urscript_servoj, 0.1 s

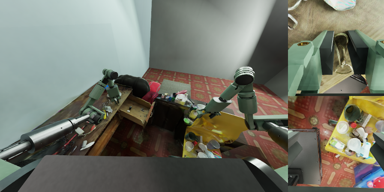R joints 133 -50 -86 -114 73 142 50, 437 -444 105, 3 1 -100, 0 -100 -1, 75. L joints 30 96 -82 -65 -16 120 -65, 660 284 15, 0 0 -100, 54 -84 0, 16. Torso joints 597. Base. Camera 103 -3 629, 73 1 -68, 1 -100 0
servoj([2.3171, -0.8764, -1.4948, -1.9832, 1.2809, 2.4792, 0.8707]) # right
rq_move(0) # right
servoj([0.5196, 1.6747, -1.4289, -1.1390, -0.2831, 2.0923, -1.1312]) # left
rq_move(202) # left
set_torso([0.597])
set_base([0.000, 0.000, 0.0000])

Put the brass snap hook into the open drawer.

servoj([0.5010, 1.6746, -1.4323, -1.1477, -0.2910, 2.1219, -1.1377]) # left
rq_move(217) # left
